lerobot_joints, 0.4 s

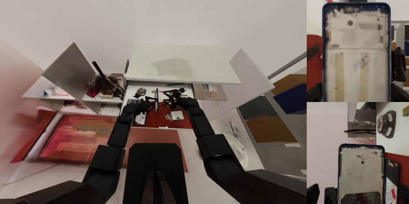R joints -6 7 8 -79 -92 4 59, 531 -55 114, 41 91 -10, -1 -11 -99, 91. L joints -1 -2 -9 88 82 0 -56, 488 12 106, 41 -89 -17, 3 -17 98, 76. Torso joints 13. Base. Camera 217 23 593, 50 0 -87, 0 -100 0
{"right_j1.pos": -5.8, "right_j2.pos": 7.5, "right_j3.pos": 8.2, "right_j4.pos": -79.3, "right_j5.pos": -92.2, "right_j6.pos": 4.4, "right_j7.pos": 58.8, "right_grip.pos": 91, "left_j1.pos": -1.2, "left_j2.pos": -1.9, "left_j3.pos": -8.7, "left_j4.pos": 87.8, "left_j5.pos": 82.2, "left_j6.pos": -0.3, "left_j7.pos": -56.4, "left_grip.pos": 76, "t1.pos": 13.1, "forward.pos": 0.0, "left.pos": 0.0, "turn_left.pos": 0.0}

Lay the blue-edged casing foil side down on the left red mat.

{"right_j1.pos": -6.3, "right_j2.pos": 12.9, "right_j3.pos": 11.2, "right_j4.pos": -86.3, "right_j5.pos": -81.9, "right_j6.pos": -4.9, "right_j7.pos": 58.4, "right_grip.pos": 100, "left_j1.pos": -1.5, "left_j2.pos": -4.4, "left_j3.pos": -13.7, "left_j4.pos": 94.9, "left_j5.pos": 68.7, "left_j6.pos": 9.2, "left_j7.pos": -55.0, "left_grip.pos": 36, "t1.pos": 13.1, "forward.pos": -0.2, "left.pos": -0.2, "turn_left.pos": 0.0}
